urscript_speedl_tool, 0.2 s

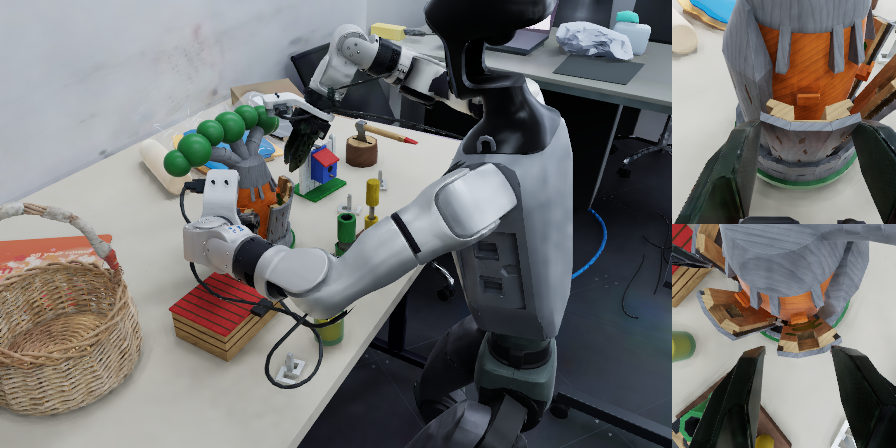R -75 452 881, -45 87 -22, -24 12 96, 37. L -154 501 783, 9 37 92, 100 -1 -10, 49. Camera 609, 0 55 84, 100 -1 0

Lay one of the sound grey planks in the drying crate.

speedl(in_tool([-0.046, -0.018, -0.002, 0.34, 0.48, -0.50]), a=5) # right
rq_move(115) # right
speedl(in_tool([0.078, 0.004, -0.051, 0.00, -0.02, 0.00]), a=5) # left
rq_move(233) # left
